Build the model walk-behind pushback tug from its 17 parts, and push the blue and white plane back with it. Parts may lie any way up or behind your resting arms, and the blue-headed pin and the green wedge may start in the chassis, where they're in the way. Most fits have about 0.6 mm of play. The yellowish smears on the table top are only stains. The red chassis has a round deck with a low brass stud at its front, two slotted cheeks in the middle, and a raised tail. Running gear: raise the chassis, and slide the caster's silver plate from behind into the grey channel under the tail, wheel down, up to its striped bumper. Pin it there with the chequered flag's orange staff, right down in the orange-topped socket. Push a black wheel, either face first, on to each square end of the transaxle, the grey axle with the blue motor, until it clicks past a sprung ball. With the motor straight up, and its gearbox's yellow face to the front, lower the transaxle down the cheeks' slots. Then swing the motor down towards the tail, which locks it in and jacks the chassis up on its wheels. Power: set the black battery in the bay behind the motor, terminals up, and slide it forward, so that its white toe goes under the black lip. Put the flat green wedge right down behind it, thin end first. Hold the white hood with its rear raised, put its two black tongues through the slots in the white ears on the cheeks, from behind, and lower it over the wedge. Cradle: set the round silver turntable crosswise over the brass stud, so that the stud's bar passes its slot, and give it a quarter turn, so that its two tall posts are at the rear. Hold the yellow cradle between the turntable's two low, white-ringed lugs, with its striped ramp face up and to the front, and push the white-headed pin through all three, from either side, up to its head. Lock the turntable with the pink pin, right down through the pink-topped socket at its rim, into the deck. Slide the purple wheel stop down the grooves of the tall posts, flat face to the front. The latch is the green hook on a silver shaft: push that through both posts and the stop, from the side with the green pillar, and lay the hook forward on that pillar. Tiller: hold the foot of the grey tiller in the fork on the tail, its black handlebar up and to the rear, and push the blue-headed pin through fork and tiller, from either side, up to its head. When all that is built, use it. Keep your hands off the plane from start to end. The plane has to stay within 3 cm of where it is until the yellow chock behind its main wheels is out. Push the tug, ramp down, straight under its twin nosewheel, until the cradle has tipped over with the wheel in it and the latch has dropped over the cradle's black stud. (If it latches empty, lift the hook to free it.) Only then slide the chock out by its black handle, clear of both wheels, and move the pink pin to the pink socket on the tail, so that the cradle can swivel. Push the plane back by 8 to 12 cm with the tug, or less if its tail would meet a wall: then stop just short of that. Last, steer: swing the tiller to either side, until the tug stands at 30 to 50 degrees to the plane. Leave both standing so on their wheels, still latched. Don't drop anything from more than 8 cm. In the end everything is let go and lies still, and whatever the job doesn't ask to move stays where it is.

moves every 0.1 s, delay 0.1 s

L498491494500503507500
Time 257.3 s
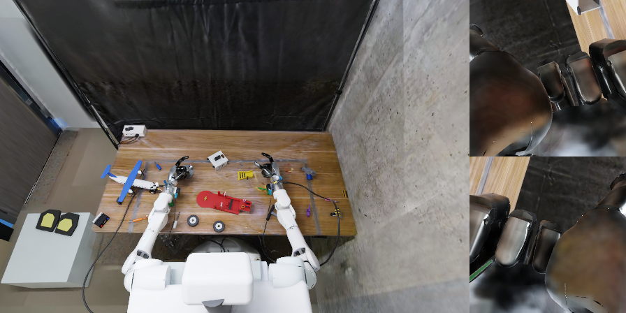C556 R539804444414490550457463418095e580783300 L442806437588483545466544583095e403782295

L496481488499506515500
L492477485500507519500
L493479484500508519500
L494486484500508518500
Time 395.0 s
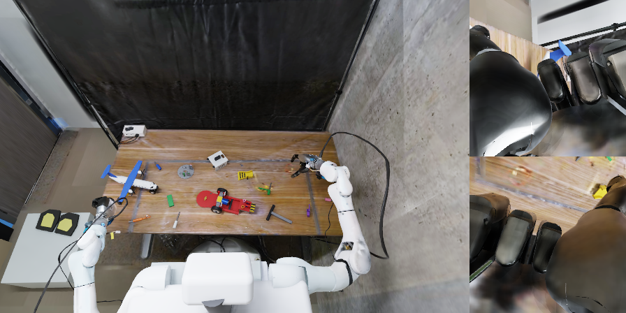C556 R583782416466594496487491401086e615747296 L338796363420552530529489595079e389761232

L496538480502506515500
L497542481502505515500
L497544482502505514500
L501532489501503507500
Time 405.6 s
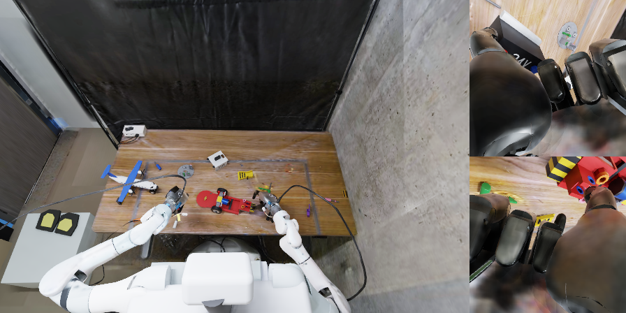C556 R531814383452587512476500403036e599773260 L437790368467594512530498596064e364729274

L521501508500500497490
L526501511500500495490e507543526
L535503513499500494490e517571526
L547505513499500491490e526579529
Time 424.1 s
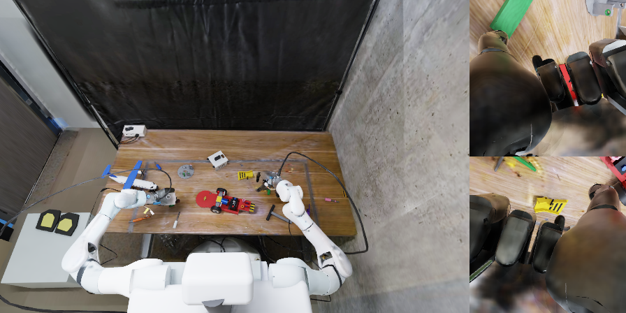C556 R536799400466594495486490401047e605765293 L416827387486592535592499540041e368742291

L493512499501502500500
L494510499500502500500
L495510498
L497508500500502500500e504511499
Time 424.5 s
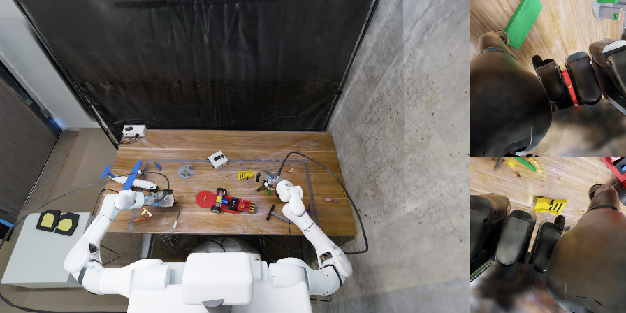C556 R536799400466594495486490401047e605765293 L412831387486592536593500537041e369745291

L497507500e504512499
L499506500501501499500
L497506500
L498505499
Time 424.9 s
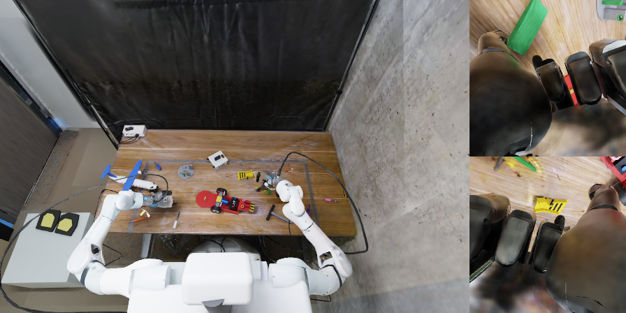C556 R536799400466594495486490401047e605765293 L411833388486592538594500535041e370747291

L500503498
L501502499
L501502499
L501502499
L502501499
L501501499
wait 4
L503502509
L506504516
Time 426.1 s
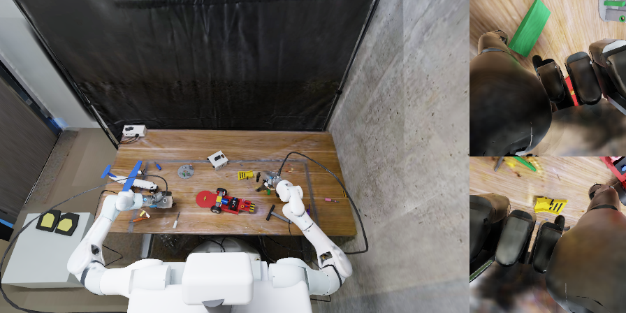C556 R536799400466594495486490401047e605765293 L410835388486592538594500535041e370748291

L508502520
L505499514
L501502509
L499506506
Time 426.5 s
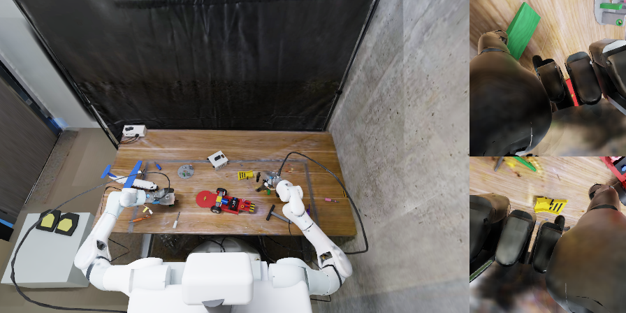C556 R536799400466594495486490401047e605765293 L412836393486592538594499535041e373751296

L499508505
L500504505
L499503504
L499504504
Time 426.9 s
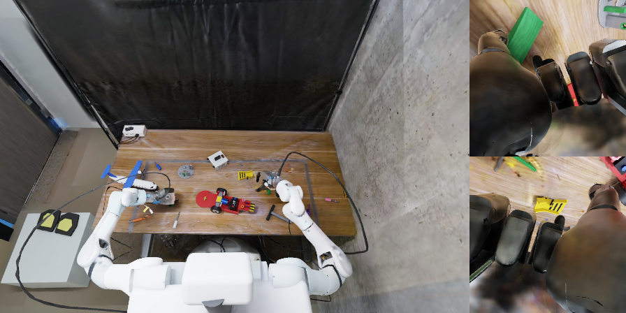C556 R536799400466594495486490401047e605765293 L412839394486592538594500535041e374753298

L499506504
L499506504
L499503503
L499500502
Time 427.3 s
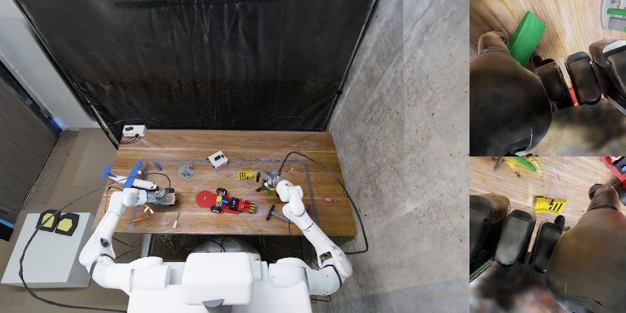C556 R536799400466594495486490401047e605765293 L412841395486592538594499535041e375754299

hold
hold
hold
L500500501500501500460
L500500501500501500460
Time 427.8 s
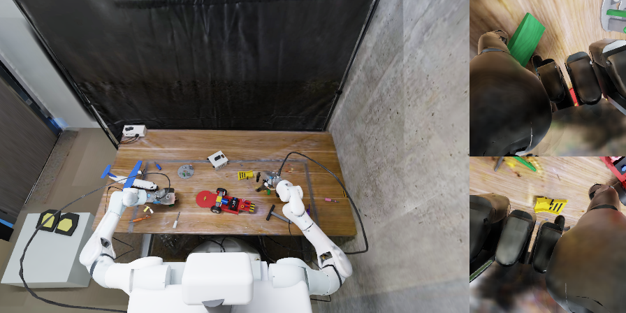C556 R536799400466594495486490401047e605765293 L411842395486592538594499535033e375754299

L501499501500500500478
L501499500500500500478
L500499500500500500478
hold
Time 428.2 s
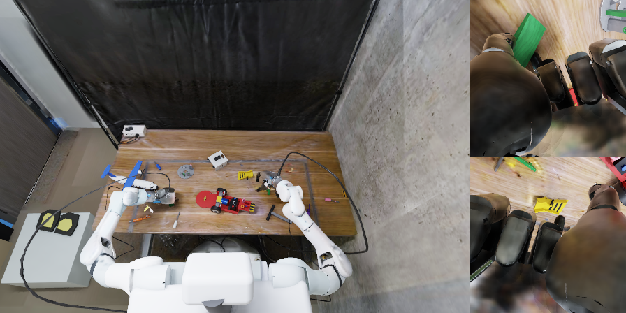C556 R536799400466594495486490401047e605765293 L411841396486592538594500535025e375753299

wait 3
R486501495504498502492 L500490500
R472503489508495503492 L501480500
R463507482508493503500 L500473501
R464509481507494503500 L503479500499497496490
R463508481508494503500 L508486498498495492490
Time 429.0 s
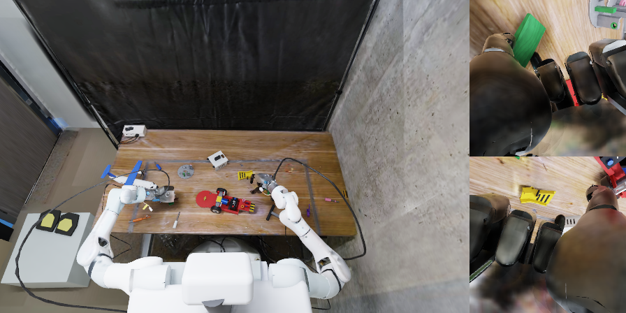C556 R527800397463593503492501400042e604768288 L413834396488592537594498535025e373752298

R463507481508493503500 L509492496498493491490
R462508481507493503500 L510496495498493490490
R463507482507494503500 L511499496498493490490
R463506482508494504500 L511501496497493490490
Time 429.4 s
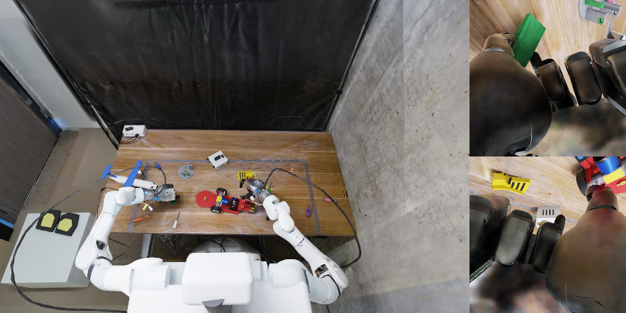C556 R513802391460591511501513401042e601772282 L417830394498594534589486543025e373752296

R463506482508493504500 L511501496497492490490
R464508482507493503500 L511500496497492490490
R464508483507494503500 L511501495498493489490
R464507483508494503500e487511489 L511501495498493489490
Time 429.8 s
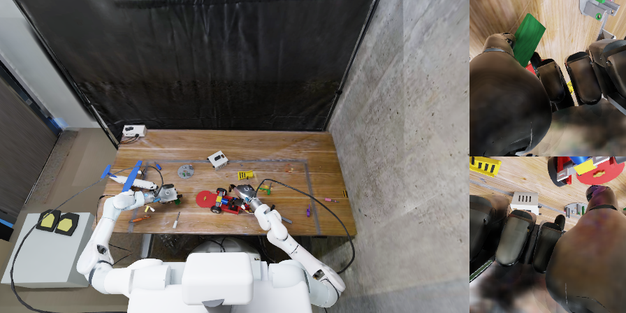C556 R499803385454587519509525404042e598775278 L423829393509595531581475553025e374756292

R464508483508494503500 L511501495497492490490
R464508484507494503500 L512501496497492490490
R464508484507494503500 L513501495497493489490
R464506485508494504500 L513501494497493489490e502507488
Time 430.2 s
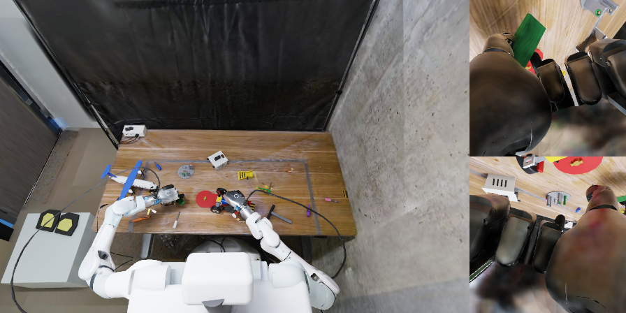C556 R485805379449582525516537409042e594779275 L428828392520593530571465561025e375759288

R467505486507494503500 L511501495497492490490e502506487
R471514494504496502500 L514502494497491488490
R473520503503498501500 L518501492496490486490
R484514505 L520501491496490484490
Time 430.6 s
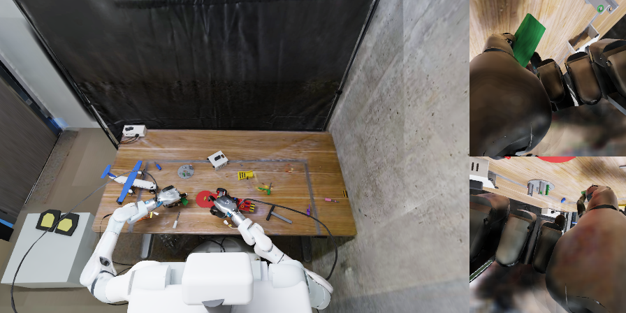C556 R473810374445578528520545413042e589782274 L434827390533590530556456570025e377763282

R493503502 L519501491496490484490
R499497502 L520501492496489484490
L520501492496489484490
L521500491496490484490
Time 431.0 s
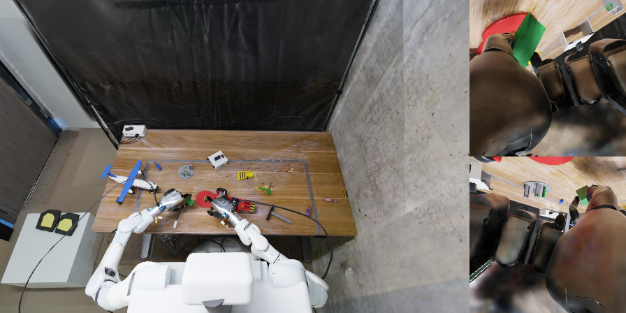C556 R470812375444578528521546414042e586784276 L441826388548582532534449579025e382769274

L520500491496490484490
L520499492496489484490
L521500492495489484490
L520499492496490485490
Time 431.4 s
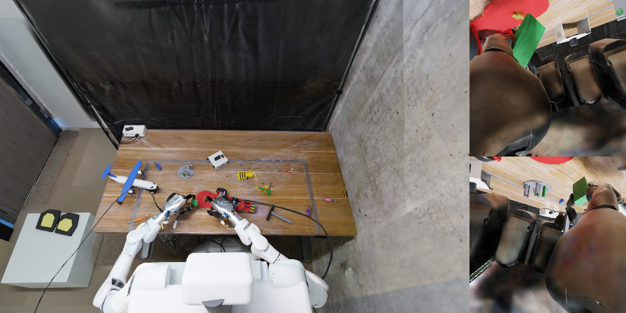C556 R470812375444578528521546414042e586784276 L449825386560571537510448585025e389776266

L517500493497492487490
L515500494497494489490
L510501496498497494490
L508500497499497496490
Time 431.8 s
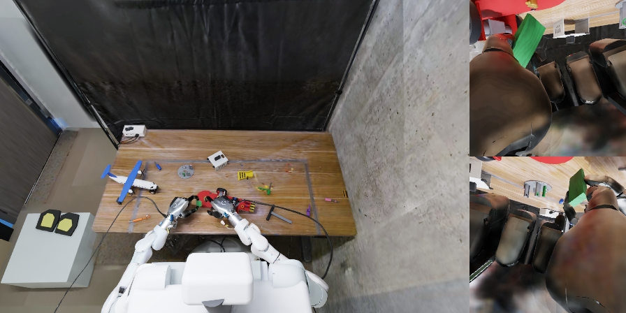C556 R470812375444578528521546414041e586784276 L455825384567562541493451587025e396780260

L507499498499496495490
L509500496498496493490
L509500496498496494490
L510500497498496494490
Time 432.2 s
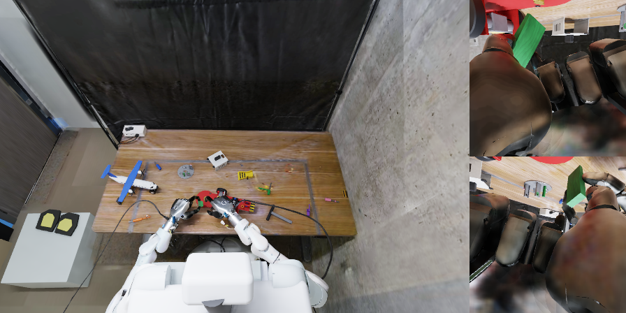C556 R470812375444578528521546414041e586784276 L457825383569557544485453587025e399781257

L508500497499497495490
L505500498499499497490
L502501499
hold
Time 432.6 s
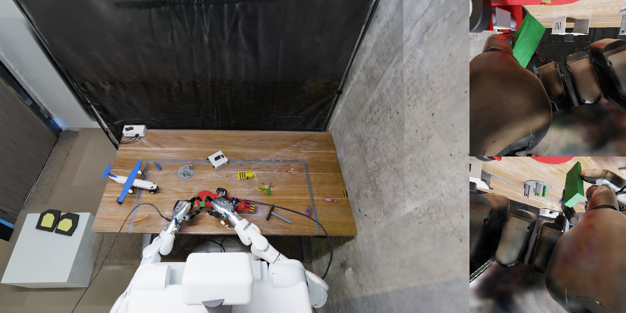C556 R470812375444578528521546414041e586784276 L459824383571554545480455587025e402783255

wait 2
R494502508
R490503514499501501500
R491502513
R492504509
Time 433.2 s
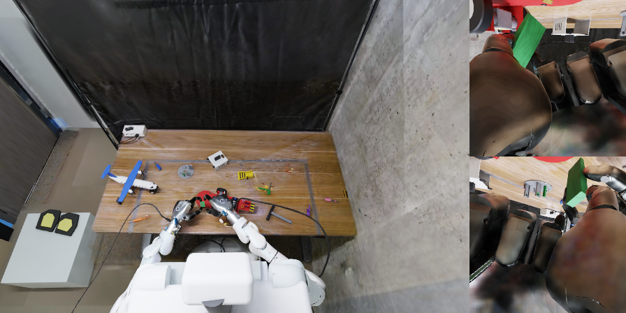C556 R468812378444578529520546413041e583786278 L459825383571554545480455587025e402783255

R492508507
R495506504
R496505503
R496506502
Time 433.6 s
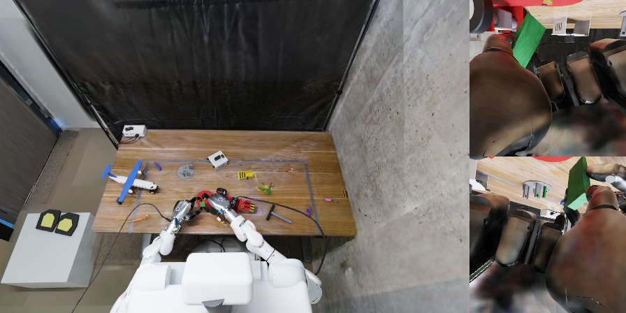C556 R465814381444578528519546413041e580787280 L460825383571554545480455587025e402783255

R495507502
R495506502
R496506502
R496507502
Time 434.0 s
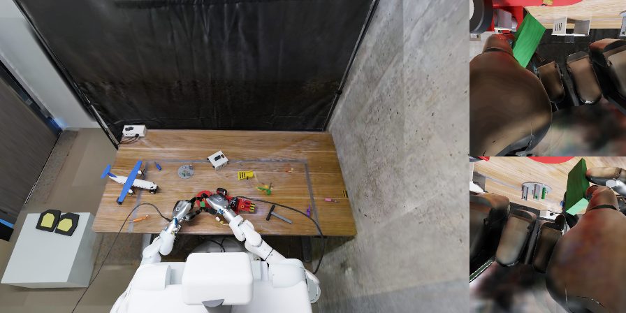C556 R464816381444578528519546413041e579788281 L460825383571554545480455587025e402783255

R497505501
R498502500
hold
hold
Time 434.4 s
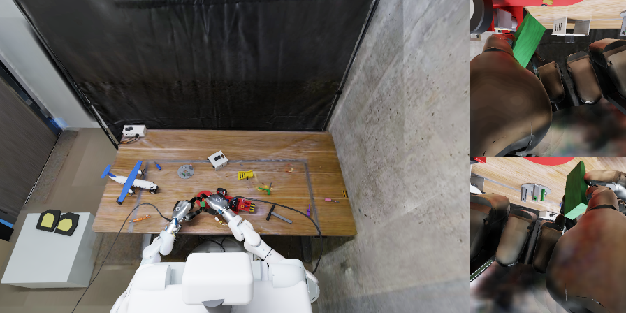C556 R463818382444578528519546413041e578788282 L460825383571554545480455587025e402783255

hold
R501501500500500500460
R500501500500500500460
R502500503500501500477
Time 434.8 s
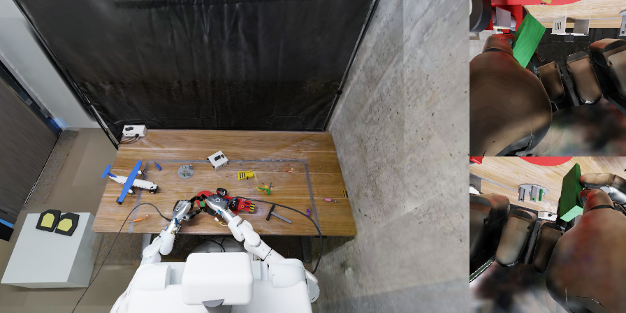C556 R462818381444578528520545413026e578788281 L459824383571554545479455587025e402783255

R502500502500501500477
R502500502500501500477
R502500502
R502499502
R502499502
R502499502
R502499502
R502499502
R502499502
R502499502
R502499502 L500500499500500500530
R502499502 L500500499500500500530
R502499502 L500500499500500500523
R496500497
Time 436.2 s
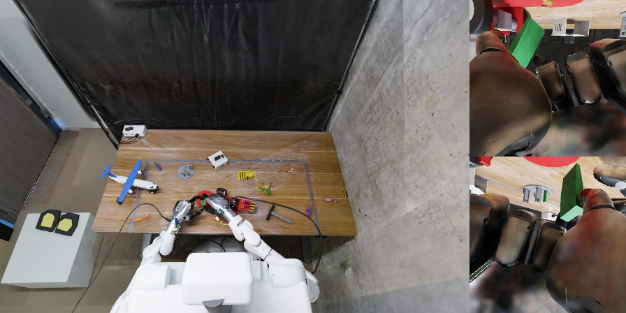C556 R464818383444578529518545413026e578788281 L459825383571554545480455587048e402783255

R496500496
R497500497
R498500499
hold
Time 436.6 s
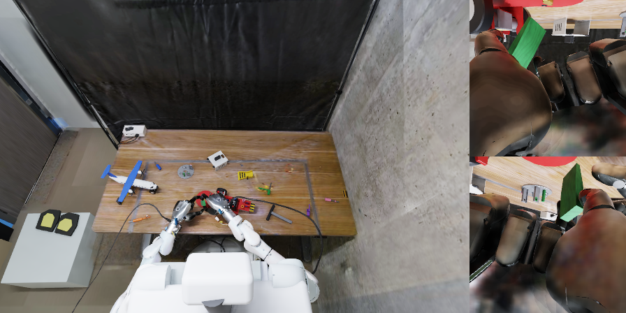C556 R463818382444578529519546413026e578788281 L460825383571554545480455587050e402783255

hold
R500485500
R500470500
R501461501
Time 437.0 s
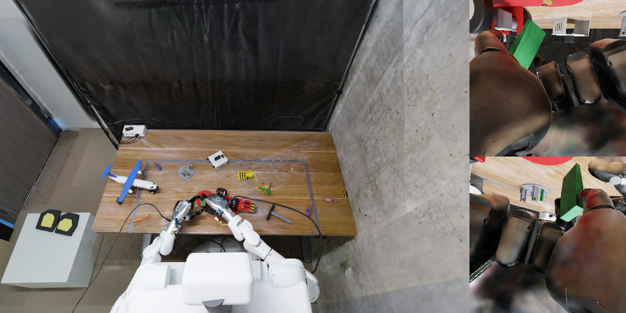C556 R463815381444578527519545413026e578788282 L460825383571554545479455587050e402783255

R502461502
R502458503 L501503499
R502457505503500501490 L501504499
R502470506503501501490 L501504499
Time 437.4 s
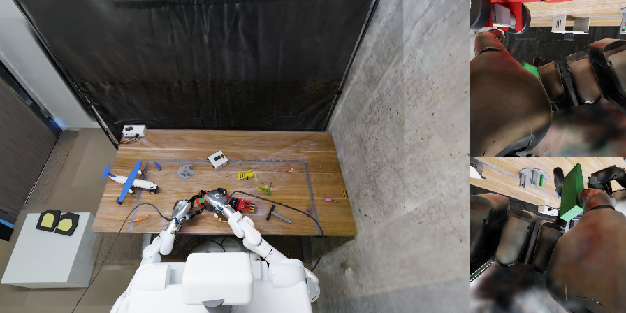C556 R462803380444579526521543412026e579788282 L459823383571553546479454586050e402783255

R502473507503501501490 L501504499
R502472506 L501505498
R501476504 L501503498
R501484502
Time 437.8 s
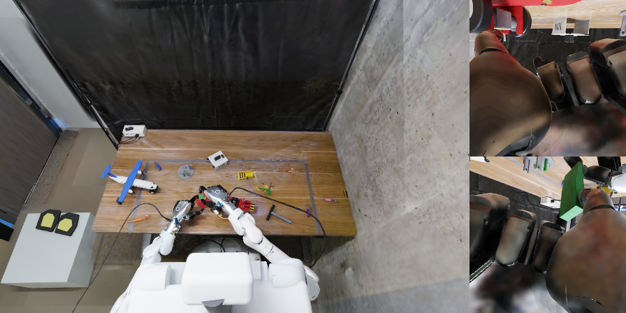C556 R463793381444578528520546413026e579788284 L459825383571554545480455587050e402783255

R501487502
R501489502
R500490501
R500490501
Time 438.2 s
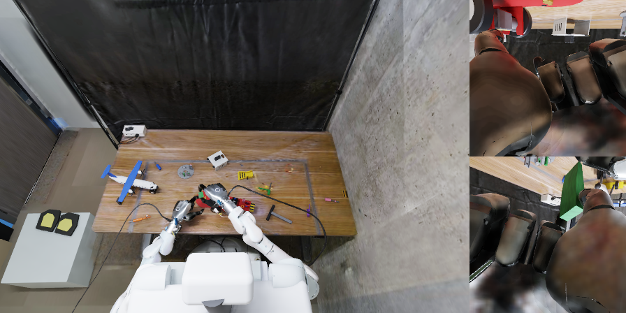C556 R463789381444578528520546413026e578788286 L460825383571554545480455587050e402783255

R501490501
R501492501
R501494502
R501497502
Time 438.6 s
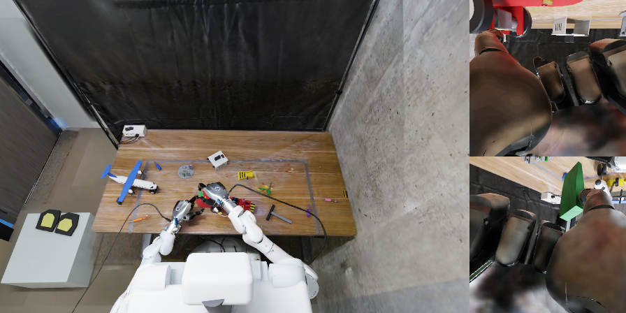C556 R463786381444578528520546413026e578788286 L460825383571554545480455587050e402783255

R501498502
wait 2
R503501502499501499490e501500502
R510505506498503496490e503498507
R520508512496506492490e507495514
